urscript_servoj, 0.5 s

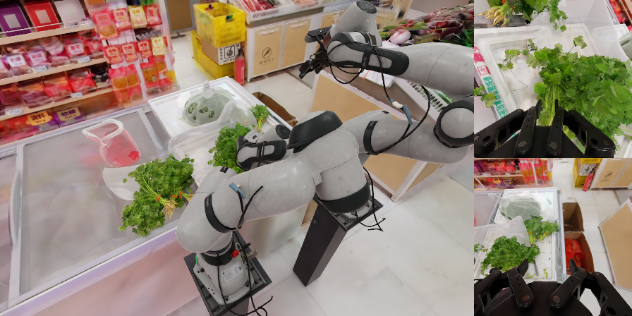R joints -2 -64 -10 -162 -5 128 -6, 354 -359 405, 50 1 -87, -1 -100 -2, 89. L joints 38 -47 -113 -153 -51 165 -98, 314 -6 70, 51 15 -85, 80 -45 40, 32. Camera -370 440 941, 60 -36 -71, -52 -85 0
servoj([-0.0288, -1.1150, -0.1723, -2.8281, -0.0925, 2.2350, -0.0987]) # right
rq_move(0) # right
servoj([0.6599, -0.8247, -1.9797, -2.6725, -0.8855, 2.8857, -1.7167]) # left
rq_move(162) # left

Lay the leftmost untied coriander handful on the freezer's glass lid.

servoj([0.8620, -0.8165, -2.1536, -2.6245, -0.9429, 3.0035, -1.6530]) # left
rq_move(161) # left
